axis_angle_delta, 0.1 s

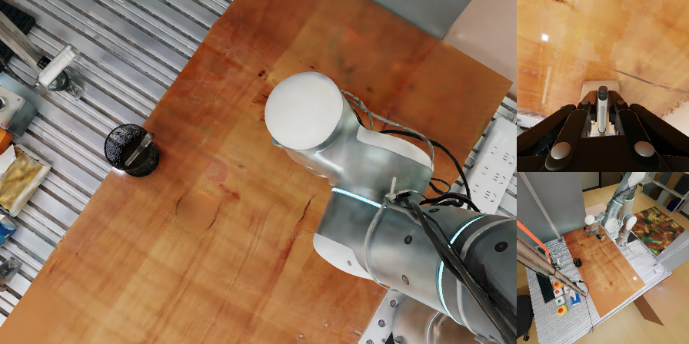R 277 -157 68, -31 -14 -94, 41 -91 0, 10. Camera 350 87 1069, 10 -15 -98, -84 -55 0

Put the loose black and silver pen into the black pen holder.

position: -0.3 -0.1 -0.2; rotation: -0.04 0.81 -0.58 0.2; gripper: 0.0
